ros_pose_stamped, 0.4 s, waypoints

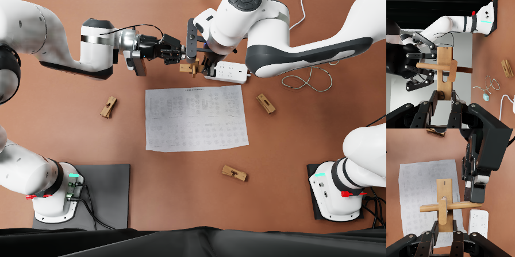R 326 -24 308, 11 20 -97, 99 -5 10, 27. L 377 29 311, -18 -98 -1, -3 1 -100, 27. Camera -165 29 1102, 33 -1 -94, -1 -100 1
right_pose: {position: {x: 0.3257, y: -0.0239, z: 0.3076}, orientation: {x: -0.715, y: -0.690, z: -0.107, w: 0.033}}
right_gripper: {position: 0.0270}
left_pose: {position: {x: 0.3768, y: 0.0285, z: 0.3107}, orientation: {x: -0.051, y: -0.708, z: 0.701, w: 0.075}}
left_gripper: {position: 0.0266}

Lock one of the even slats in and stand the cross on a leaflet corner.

right_pose: {position: {x: 0.3202, y: -0.0230, z: 0.3141}, orientation: {x: -0.712, y: -0.693, z: -0.091, w: 0.066}}
right_gripper: {position: 0.0000}
left_pose: {position: {x: 0.3764, y: 0.0290, z: 0.3135}, orientation: {x: -0.053, y: -0.704, z: 0.704, w: 0.072}}
left_gripper: {position: 0.0003}
